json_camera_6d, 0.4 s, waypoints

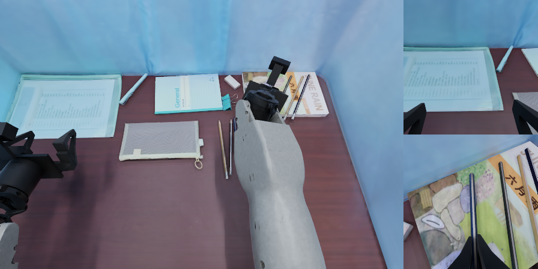R 189 -117 613, 35 -33 88, 88 43 -20, 6. L -327 2 454, -3 -68 73, 100 -1 3, 89. Camera 553, 0 -43 -90
{"right": {"position": [0.189, -0.117, 0.613], "rotation": [0.309, -0.844, -0.438, 0.883, 0.426, -0.198], "gripper": 0.006}, "left": {"position": [-0.327, 0.002, 0.454], "rotation": [0.007, -0.734, -0.679, 1.000, -0.015, 0.026], "gripper": 0.089}}

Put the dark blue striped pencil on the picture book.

{"right": {"position": [0.187, -0.127, 0.624], "rotation": [0.310, -0.837, -0.452, 0.880, 0.432, -0.196], "gripper": 0.000}, "left": {"position": [-0.327, 0.002, 0.454], "rotation": [0.007, -0.734, -0.679, 1.000, -0.015, 0.026], "gripper": 0.089}}
